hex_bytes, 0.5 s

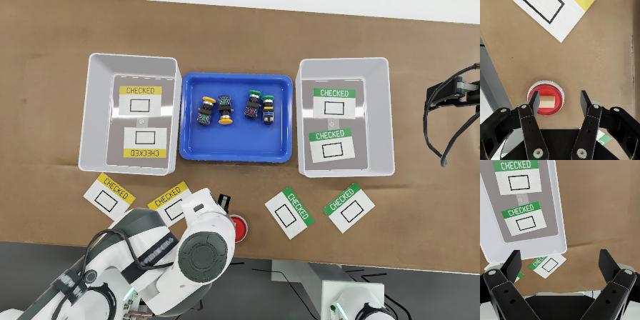R 390 480 125, 5 100 -2, 99 -5 -12, 88. L -54 719 -111, 0 100 0, 29 0 96, 62. Camera 805, 0 100 6, 100 0 0

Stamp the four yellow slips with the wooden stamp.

8008008008008008000006E272090C800800800498
